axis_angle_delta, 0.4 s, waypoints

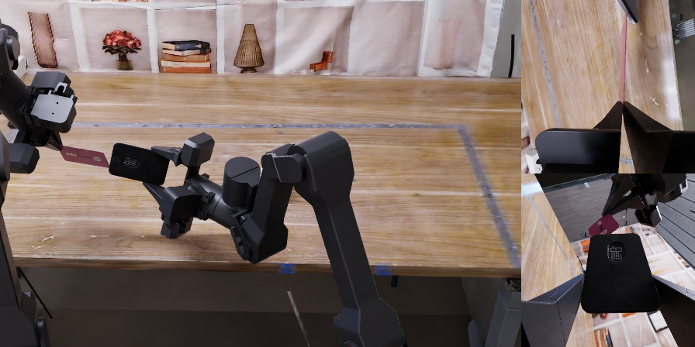R 353 106 164, 49 85 17, 14 -28 95, 60. L 366 271 203, 39 -27 -88, -88 19 -44, 0. Camera -656 -101 855, 82 2 -57, 2 -100 0

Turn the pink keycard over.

right position: 0.0 0.0 0.0; rotation: 0.49 0.85 0.18 26.0; gripper: 4.0
left position: 1.6 -1.2 1.2; rotation: 0.37 -0.42 -0.83 10.0
